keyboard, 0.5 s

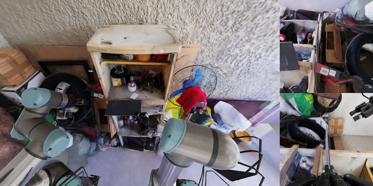R -21 665 449, -83 6 56, -8 -100 0, 1. L -367 549 455, 3 81 59, -100 0 4, 87. Camera 705, 0 71 70, 100 0 0

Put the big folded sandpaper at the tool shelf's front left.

R> d3 f22 w61 e4 j1 x1
